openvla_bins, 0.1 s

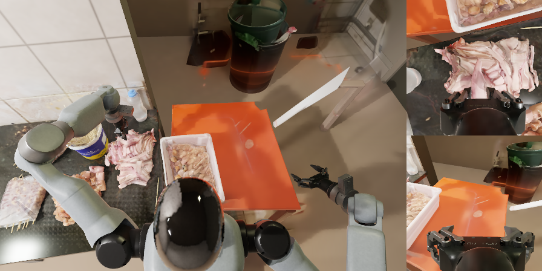R 424 147 1033, -35 -32 88, 91 -34 24, 102. L -389 6 1206, 0 51 86, -6 86 -51, 31. Camera 1201, 0 -51 -86

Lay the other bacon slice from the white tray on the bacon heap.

128 128 128 128 128 128 255 128 128 128 128 128 128 68
